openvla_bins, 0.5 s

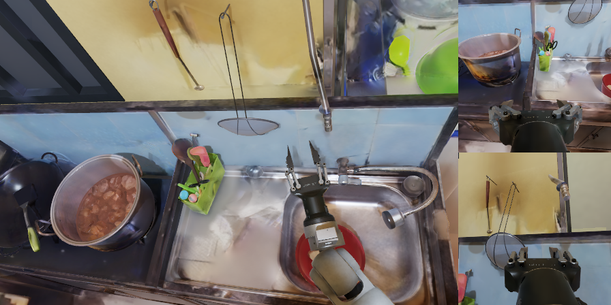R 171 -13 826, -17 -92 35, 97 -22 -11, 50. L -230 417 848, 18 -40 90, 98 -3 -21, 102. Camera 1158, -24 -49 -84

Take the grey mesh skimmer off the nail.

44 89 113 159 119 140 125 128 128 128 128 128 128 255
